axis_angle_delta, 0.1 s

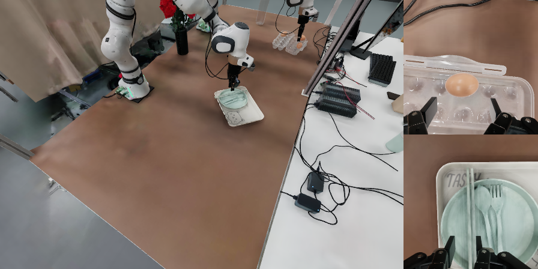R 555 -269 78, 0 0 -100, 72 -70 0, 32. L 800 543 79, 22 -6 -97, 2 -100 7, 74. Camera 821 -1098 778, -29 50 -82, 87 49 -2

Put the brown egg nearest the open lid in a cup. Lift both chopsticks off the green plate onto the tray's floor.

right position: 0.2 0.1 -0.1; rotation: -0.57 0.69 0.45 0.1; gripper: 3.2
left position: 0.5 0.2 0.1; rotation: 0.96 0.07 -0.25 0.6; gripper: 7.5
